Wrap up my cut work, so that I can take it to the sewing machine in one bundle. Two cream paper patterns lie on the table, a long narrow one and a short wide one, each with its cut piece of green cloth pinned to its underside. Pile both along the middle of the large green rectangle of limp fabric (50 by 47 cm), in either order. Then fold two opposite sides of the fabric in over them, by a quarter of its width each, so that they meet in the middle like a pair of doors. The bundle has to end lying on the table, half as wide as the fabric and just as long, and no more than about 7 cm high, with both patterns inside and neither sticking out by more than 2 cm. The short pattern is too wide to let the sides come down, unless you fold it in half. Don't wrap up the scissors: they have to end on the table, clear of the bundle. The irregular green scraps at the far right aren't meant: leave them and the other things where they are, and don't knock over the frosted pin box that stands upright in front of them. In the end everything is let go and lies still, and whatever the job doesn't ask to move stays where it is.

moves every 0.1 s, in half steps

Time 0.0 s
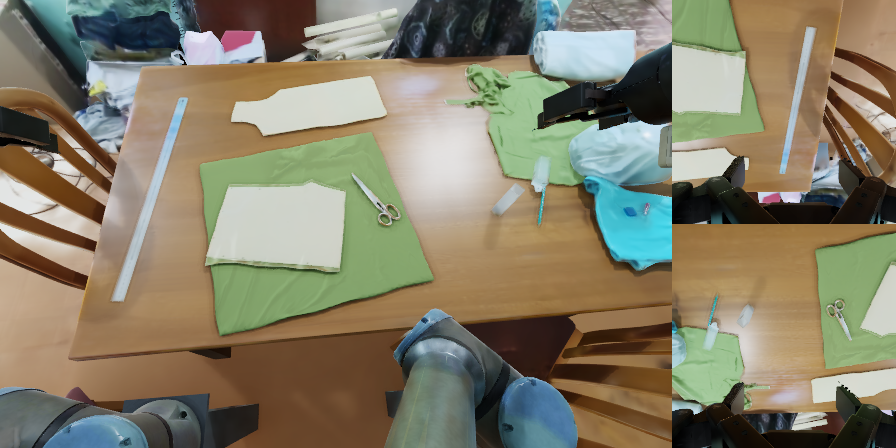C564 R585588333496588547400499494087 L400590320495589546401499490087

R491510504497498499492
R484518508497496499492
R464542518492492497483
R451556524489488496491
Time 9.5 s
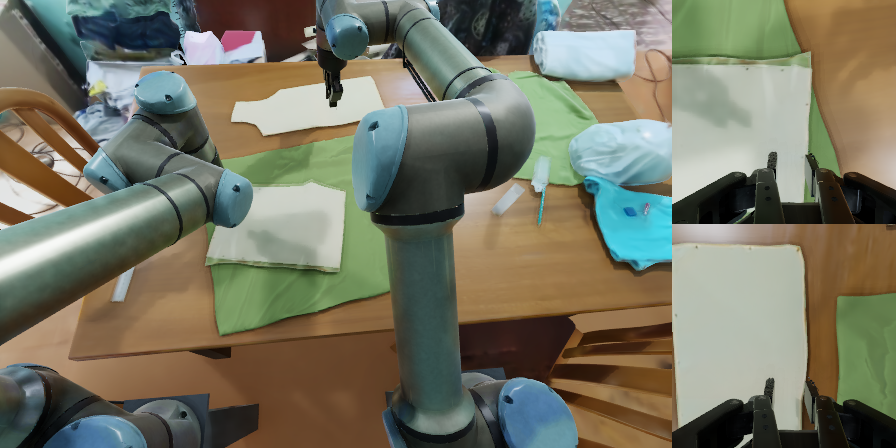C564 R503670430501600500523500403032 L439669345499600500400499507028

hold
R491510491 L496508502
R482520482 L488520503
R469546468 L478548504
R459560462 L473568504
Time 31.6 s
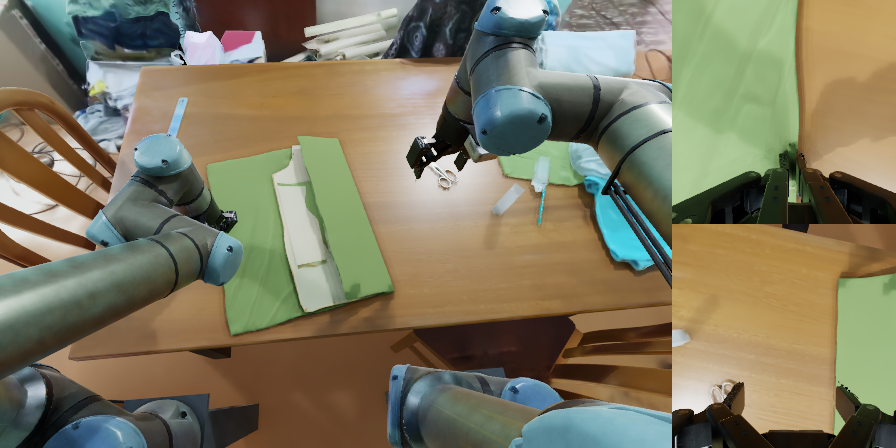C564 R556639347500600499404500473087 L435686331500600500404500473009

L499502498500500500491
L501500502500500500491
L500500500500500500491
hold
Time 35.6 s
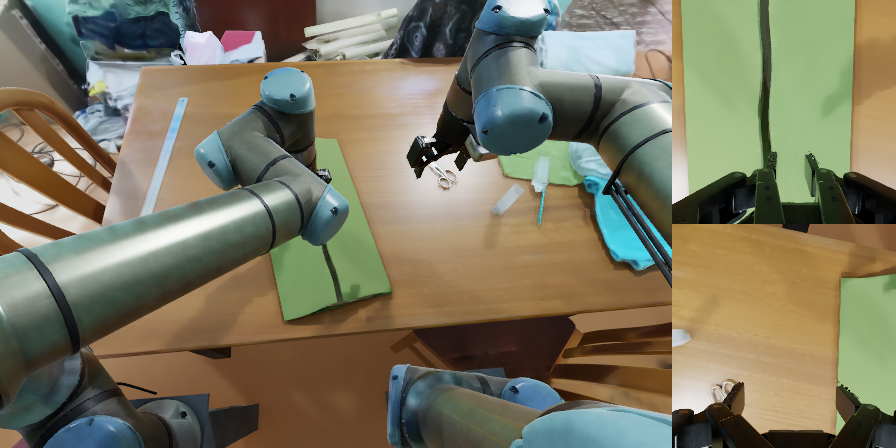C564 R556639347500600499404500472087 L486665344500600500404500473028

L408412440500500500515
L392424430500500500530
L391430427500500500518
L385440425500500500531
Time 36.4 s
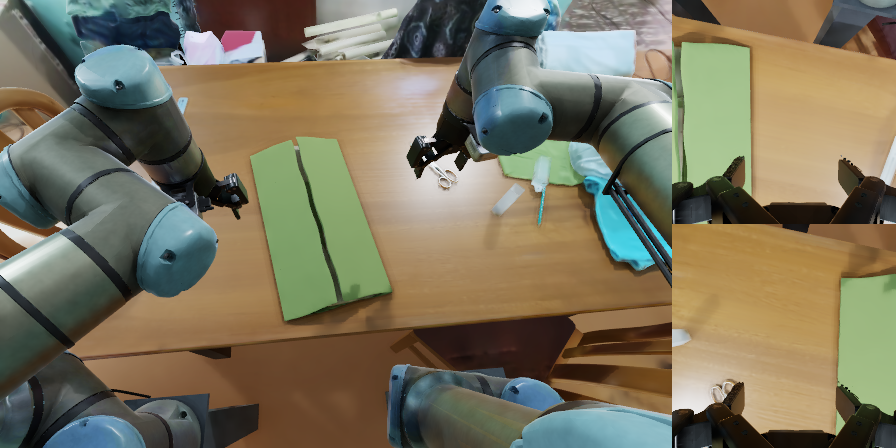C564 R556639347500600499404500472087 L448640319500600500404500473087

L444480463
L474494484
L488498493
hold
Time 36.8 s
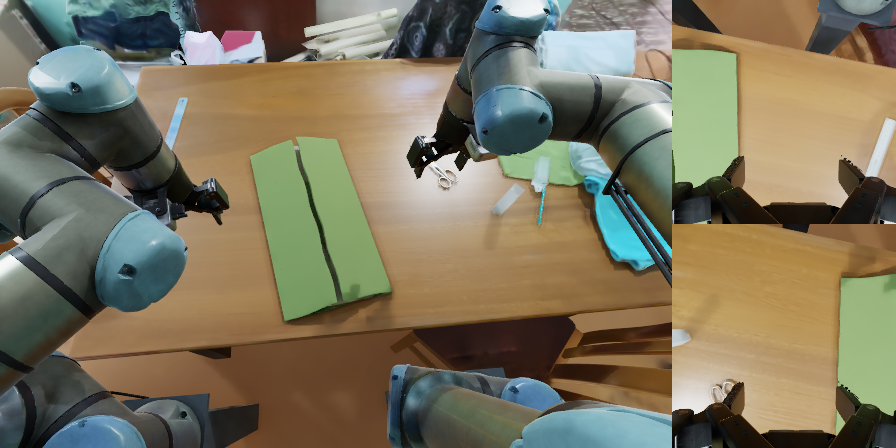C564 R556639347500600499404500472087 L441637315500600500404500473087

hold
hold
hold
hold
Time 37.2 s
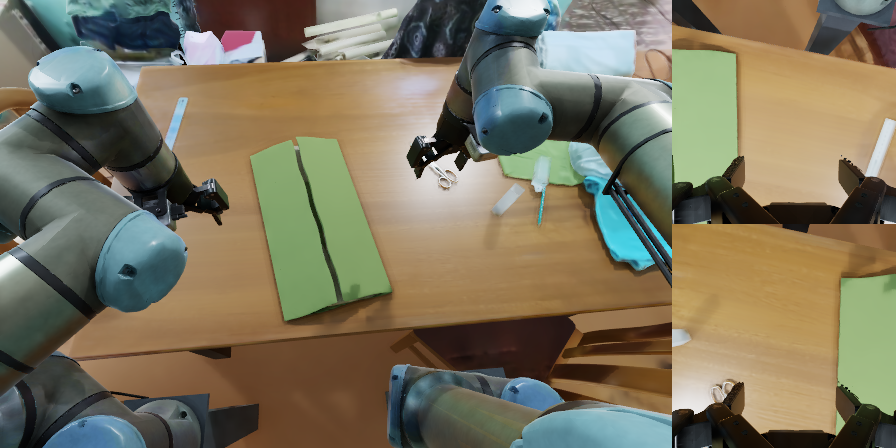C564 R556639347500600499404500472087 L441638314500600500404500473087

hold
hold
hold
hold
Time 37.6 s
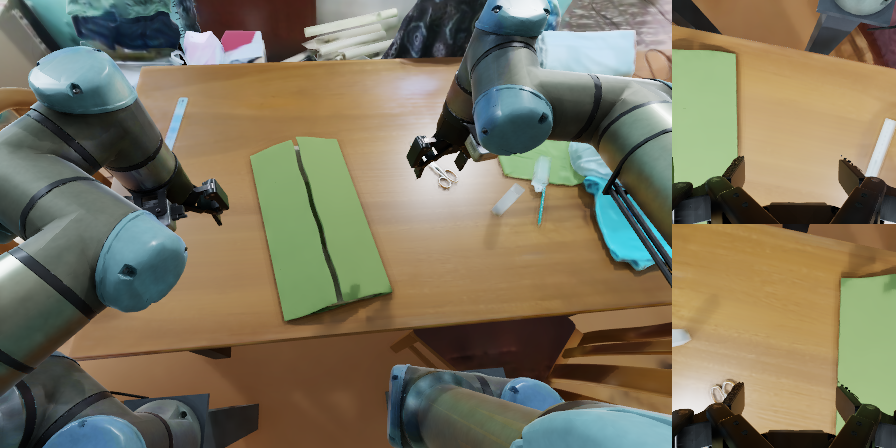C564 R556639347500600499404500472087 L441638314500600500404500473087

hold
hold
hold
hold
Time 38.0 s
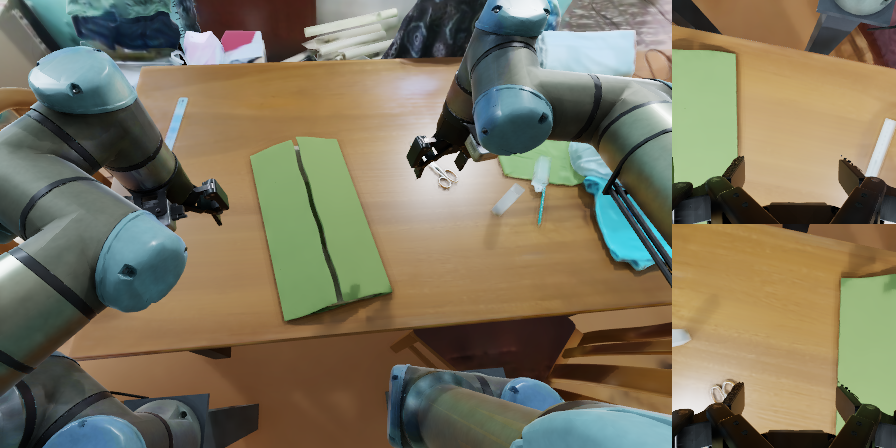C564 R556639347500600499404500472087 L441638314500600500404500473087

done
